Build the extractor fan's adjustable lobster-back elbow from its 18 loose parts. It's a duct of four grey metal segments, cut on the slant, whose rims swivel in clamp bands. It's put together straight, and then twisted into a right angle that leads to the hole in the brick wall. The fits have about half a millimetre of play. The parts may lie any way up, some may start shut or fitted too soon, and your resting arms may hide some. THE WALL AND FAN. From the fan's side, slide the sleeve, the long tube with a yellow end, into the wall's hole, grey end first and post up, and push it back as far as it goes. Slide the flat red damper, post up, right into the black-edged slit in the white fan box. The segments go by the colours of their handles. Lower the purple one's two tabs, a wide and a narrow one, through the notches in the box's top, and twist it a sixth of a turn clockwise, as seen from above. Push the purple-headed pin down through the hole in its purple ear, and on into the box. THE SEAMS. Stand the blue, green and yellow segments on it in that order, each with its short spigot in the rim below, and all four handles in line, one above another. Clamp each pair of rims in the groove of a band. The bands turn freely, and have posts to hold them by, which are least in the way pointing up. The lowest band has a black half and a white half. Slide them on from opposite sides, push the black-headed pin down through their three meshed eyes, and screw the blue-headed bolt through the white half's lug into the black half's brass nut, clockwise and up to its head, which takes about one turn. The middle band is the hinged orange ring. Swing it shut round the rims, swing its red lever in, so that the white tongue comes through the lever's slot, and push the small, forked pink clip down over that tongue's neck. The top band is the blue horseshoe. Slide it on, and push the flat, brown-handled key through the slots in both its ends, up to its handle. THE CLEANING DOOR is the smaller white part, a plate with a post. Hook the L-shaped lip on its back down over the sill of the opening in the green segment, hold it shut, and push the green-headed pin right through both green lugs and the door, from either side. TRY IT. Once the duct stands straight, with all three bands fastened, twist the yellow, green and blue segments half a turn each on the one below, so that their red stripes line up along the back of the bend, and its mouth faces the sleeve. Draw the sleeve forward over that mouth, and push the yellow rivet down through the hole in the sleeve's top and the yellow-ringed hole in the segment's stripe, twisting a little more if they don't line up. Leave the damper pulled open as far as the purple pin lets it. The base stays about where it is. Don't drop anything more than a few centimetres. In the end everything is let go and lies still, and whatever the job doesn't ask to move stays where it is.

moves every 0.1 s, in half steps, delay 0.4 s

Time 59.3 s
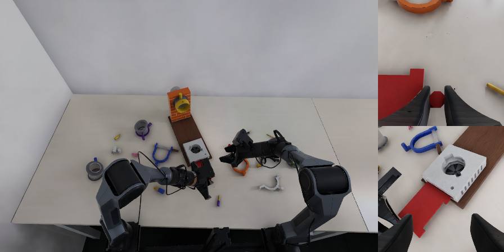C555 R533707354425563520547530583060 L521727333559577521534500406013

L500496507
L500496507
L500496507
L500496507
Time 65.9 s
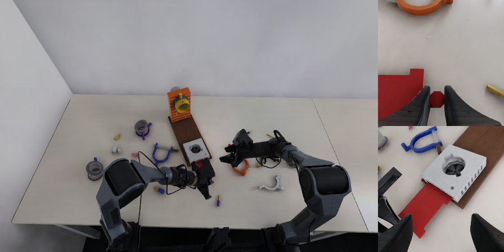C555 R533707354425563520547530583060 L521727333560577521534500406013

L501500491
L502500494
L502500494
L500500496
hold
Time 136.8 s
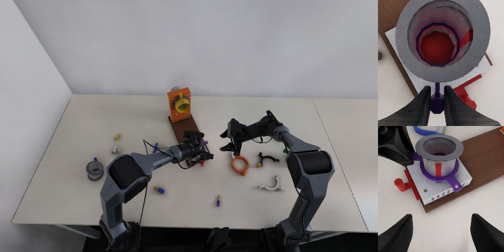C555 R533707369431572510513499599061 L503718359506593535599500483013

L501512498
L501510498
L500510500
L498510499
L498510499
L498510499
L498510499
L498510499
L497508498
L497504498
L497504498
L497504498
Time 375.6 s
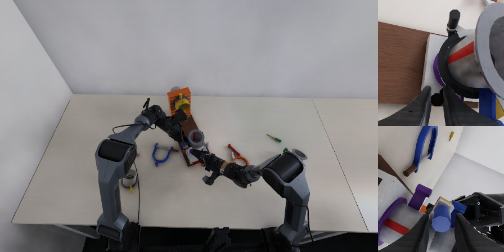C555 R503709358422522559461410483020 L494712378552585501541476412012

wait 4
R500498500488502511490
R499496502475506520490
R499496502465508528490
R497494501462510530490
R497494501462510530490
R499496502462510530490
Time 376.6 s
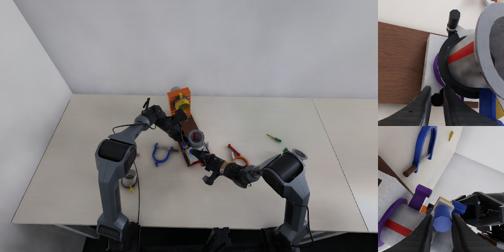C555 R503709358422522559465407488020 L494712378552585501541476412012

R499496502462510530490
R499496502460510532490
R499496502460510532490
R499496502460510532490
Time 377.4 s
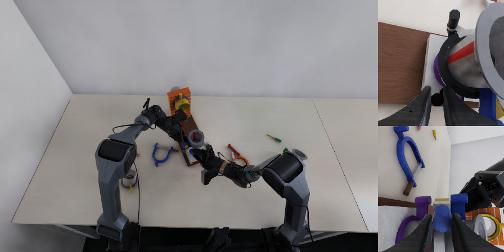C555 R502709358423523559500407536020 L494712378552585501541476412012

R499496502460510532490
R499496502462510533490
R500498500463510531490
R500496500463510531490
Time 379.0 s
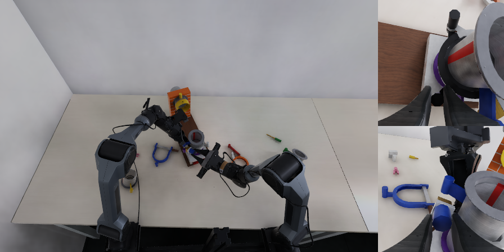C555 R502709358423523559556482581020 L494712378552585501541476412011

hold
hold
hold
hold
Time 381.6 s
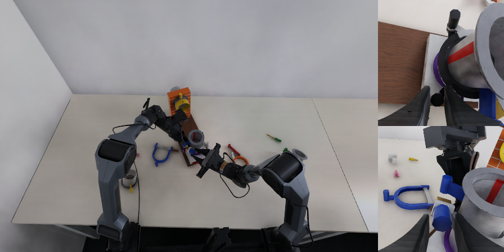C555 R502709358423523559557482580026 L494712378552585501541475412022

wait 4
R524492485 L485474497
R550486468 L472446496502498501500
R548486469 L474450495
R550478492493502507500 L480442487504502500500
R555472519486504515500 L489434476509504501500
R562468529479508517500 L492426468510506499500
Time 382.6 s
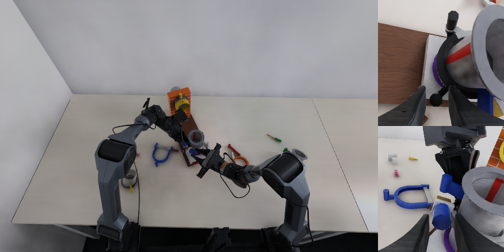C555 R505708357423524560557483580026 L493709377553585502541476412022

R569476530476508515500 L495424461512506500500
R573478531475510513500 L498428456512508500500
R572478532476510511500 L502432453512508500500
R576480530477512509500 L517440456514512500500
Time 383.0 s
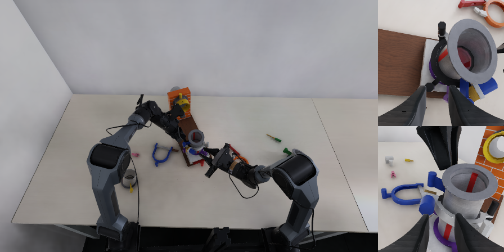C555 R514704359424523561561490579026 L491698375554584506540480411022

R578482527478512507500 L532448459520514499500
R579484525480514506500 L538456463523516498500
R582486520481514504500 L547466471524516496500
R585490517482516502500 L553474484527516496500
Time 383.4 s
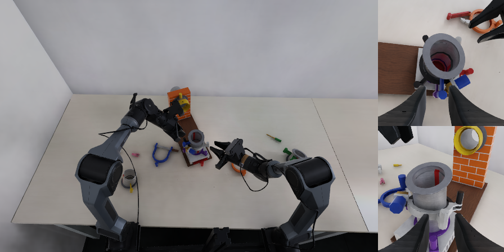C555 R526701365427526563566506575026 L492685369556582511537488408022

R584492514483516501500 L557480489528516494500
R585494512483518501500 L561484490528516494506
R589494510481520500500 L569486490529516492506
R586494508482520498500 L569486490527516491500
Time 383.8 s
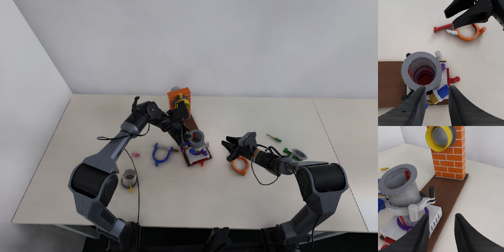C555 R539699369432531566572516567026 L499678363559579515527498404022

R588496504483522496500 L570484488527514491500
R590496501483524496500 L569484485528514490500
R589498498485524497500 L567484484528514490500
R591498495485524497500 L563484484527514491505
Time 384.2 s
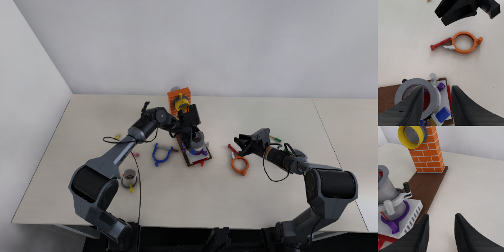C555 R553698371439537570579523557026 L510676360563575520518512402028

R593498493486526496500 L557482482524512492505
R589498491486526496500 L551484483522510493500
R591502488486528496500 L533490490513506494500
R592504483486528496500 L516494498507502497500
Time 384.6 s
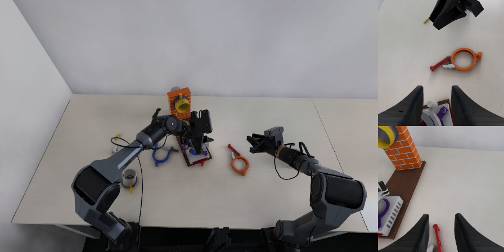C555 R567698371449544574586527544026 L521674357569568525510525404030

R592504483487528494500 L505498503
R590508479487528494506 L502500504
R591512478487528494506 L502500504
R589514477487528494500 L502500504
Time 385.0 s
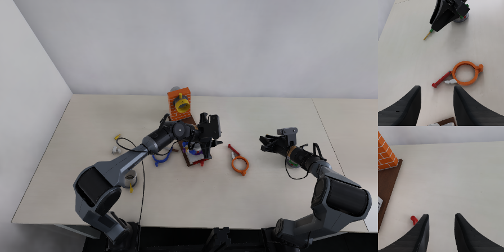C555 R583699369462552577592529526026 L527673355572564527506533406032

R588516471487528494524 L503500502
R587520468489530495524
R584522466489528495512
R580528461489528495525
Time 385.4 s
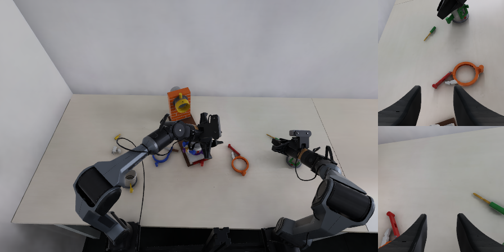C555 R595701367473557577595528512031 L527673355572564527506533406032

R569534459488524497524
R559536460488522497512
R547536464488518500500
R530530472491512499500
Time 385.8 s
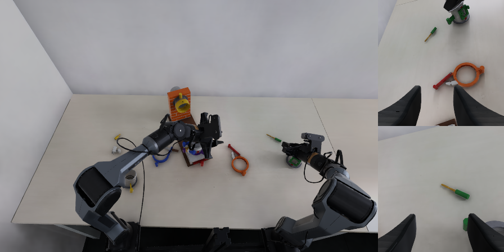C555 R609703362486561578596526497065 L528672355572563527506533406032

R524526475491508499516
R521524475493508500516
R521524475493508500508
R518524476493508500500
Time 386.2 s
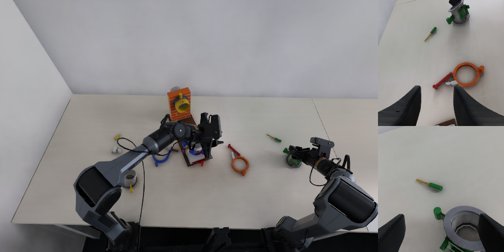C555 R617707358495565576596525485081 L528673355572563527506533406032

R514522478493508500500
R514522478493508500500
R516520479493508500500
R515520481493506500500
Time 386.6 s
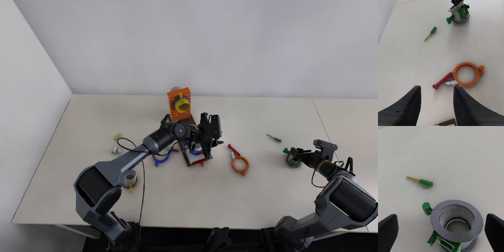C555 R620708356497566575595525481092 L528673355572564527506533406032

R508518484496504500500
R504514486
R503514488
R502512489
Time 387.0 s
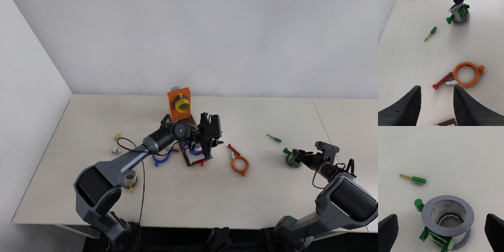C555 R622710354500567574594525478092 L528673355572564527506533406032

R501512491
R501510491
R503508492
R502506494
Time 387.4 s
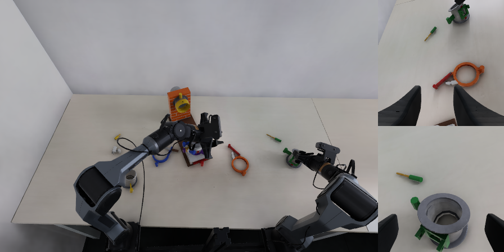C555 R623710354500567574595524478092 L528673355572564527506533406032

R501504498
hold
hold
hold
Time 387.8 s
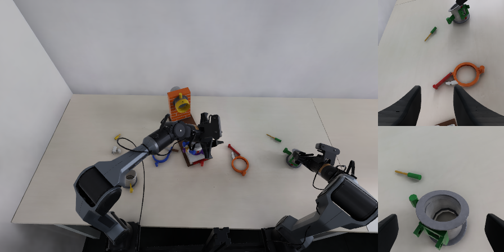C555 R623711353501568573594524477092 L528673355572563527506533406032

hold
R497512515
R497520527
R498520529
R499516528501500498496
R501512527
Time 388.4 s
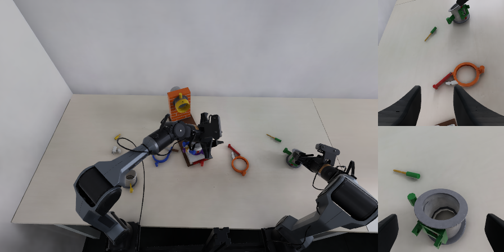C555 R623712353501568573594524476092 L528673355572563527506533406032

R503508528
R504502524
R505500522
R503502521
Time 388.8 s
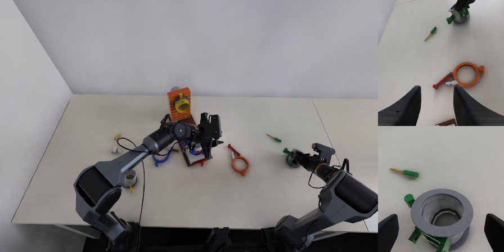C555 R622717356501569572594525475089 L528673355572563527506533406032

R503502521
R504502524
R503500521
R504496517
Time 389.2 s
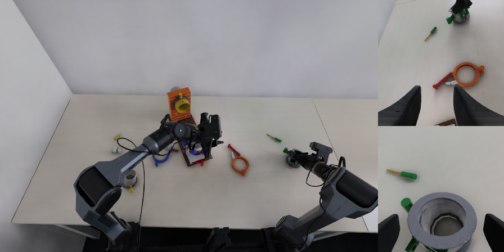C555 R622719358501569572594525475089 L528673355572563527506533406032

R502492511
R502490511
R502490511
R502490511
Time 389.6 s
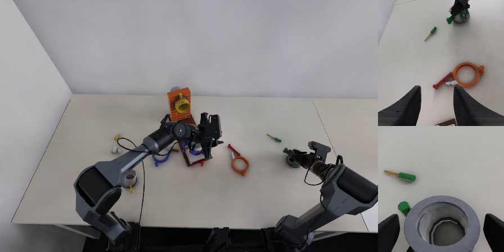C555 R622721360501569572594525475089 L528673355572563527506533406032

R502492508
R500496504
hold
hold
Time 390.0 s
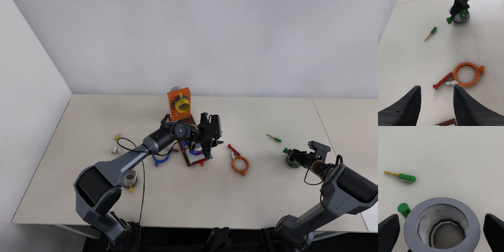C555 R622720361501569572594524475089 L528673355572563527506533406032

R500498500502498501473
R500498500502498501473
R499498502502498501485
R499500502502498501491
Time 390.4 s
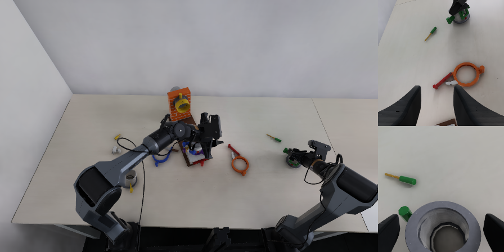C555 R622720361501569573594524476089 L528673355572563527506533406032

R500500500502500501491
R500500500500500500490
hold
hold
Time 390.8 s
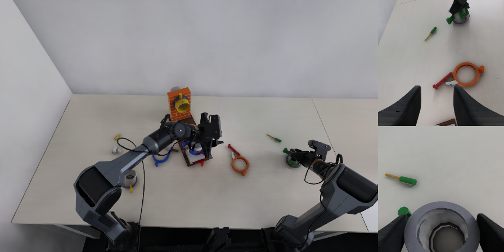C555 R622720361501568573594524476072 L528673355572563527506533406032

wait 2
R492470502500498500490
R485440505503496499490
R461430515507488497490
R443436525510482495490
R432446528513478494490
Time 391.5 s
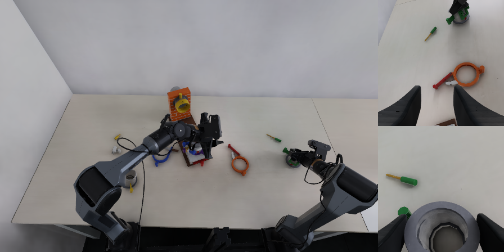C555 R622719361500569573594524477072 L528673355572563527506533406032

R425450528516478494490
R420452524518476495490
R418456520518476495490
R415458517518476495490
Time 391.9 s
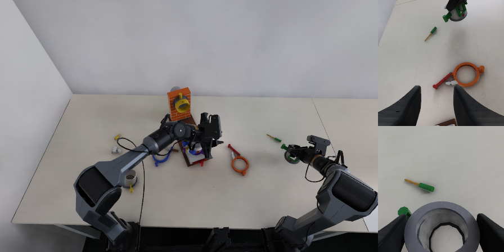C555 R615710364495566575596523486072 L528673355572563527506533406032

R416456512518478495490
R417458511519478496490
R416456505518478498490
R415456502520478499490
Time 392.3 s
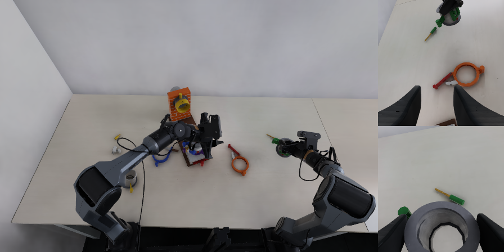C555 R603703368487559579598520501072 L528673355572563527506533406032

R416456501518478498490
R415456495520478499490
R414454492520478499490
R417454489520478499490
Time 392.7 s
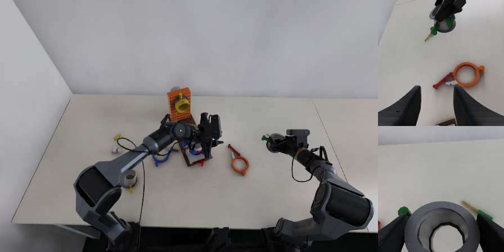C555 R590697370478553582597516516072 L528673355572563527506533406032

R417454484522478500490
R418454480522476500490
R420454479522478500490
R423454476522478500490
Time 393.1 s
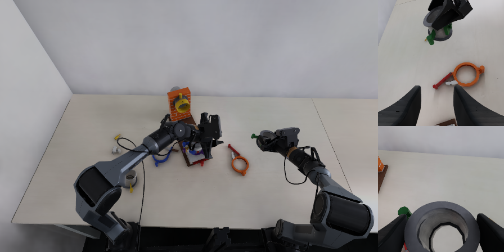C555 R577691369468545583595512530072 L528673355572563527506533406032

R428456475521480501490
R438460474519482503490
R449466476517486504490
R465476484512492503490
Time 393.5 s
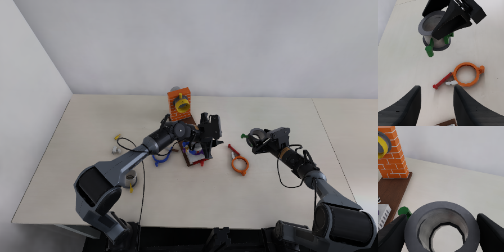C555 R564685367458537583590506543072 L528673355572563527506533406032

R471478486509494504490
R474480485508494503490
R477480485508494503490
R479482484508494503490
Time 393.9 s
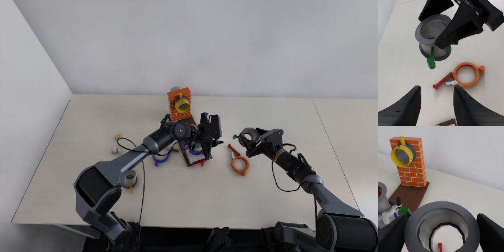C555 R556680364450530581586502552072 L528673355572563527506533406032

R481484485507494504490
R480484487507494504490
R480484487507494504490
R482484488508496503490
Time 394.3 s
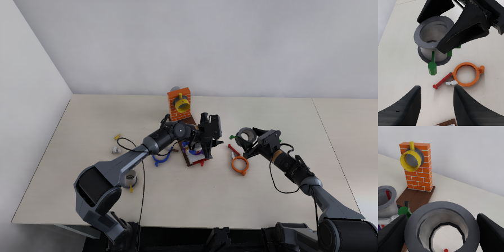C555 R552678362447527581584500555072 L528673355572563527506533406032

R486486489505498503490
R491488492
R494492494
R498494496
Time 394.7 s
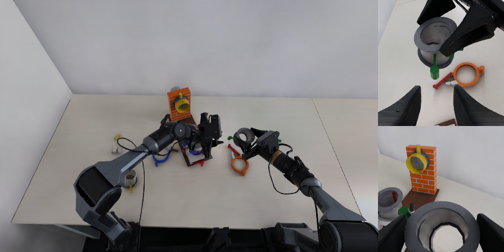C555 R550677361445525580582499557072 L528673355572563527506533406032

R498494496
R498494496
R498496496
hold
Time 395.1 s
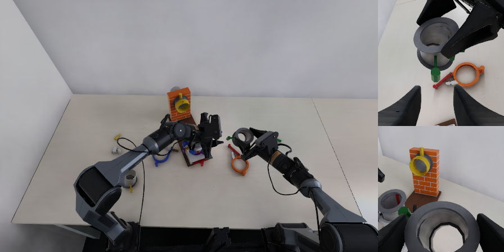C555 R549677360445524580582499557072 L528673355572563527506533406032

hold
hold
hold
L516514508500498500500
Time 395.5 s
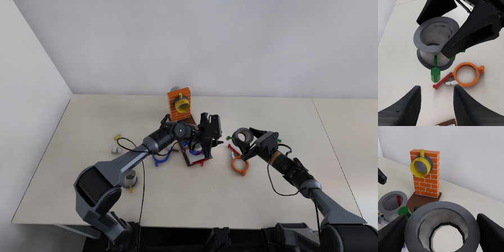C555 R549676360445523580582500557072 L528673355572563527506533406032

L529526514
L530530517
L528528516500496500496
L526520512
L525514509
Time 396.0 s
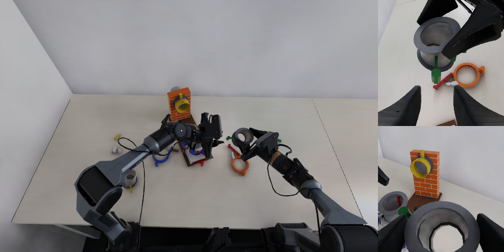C555 R549676360445523580582500557072 L530675356572564528507533406032

L519512508
L515510507
L513508506
L513508506
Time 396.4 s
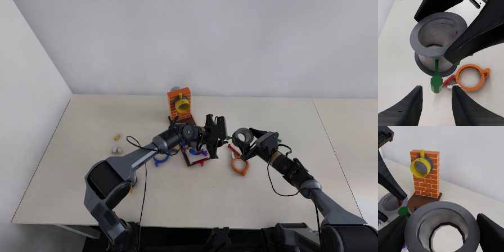C555 R549676360445523580582500557072 L534679358571564529508534406029

L516508505
L516508505501500498500
L511504502
L506500502
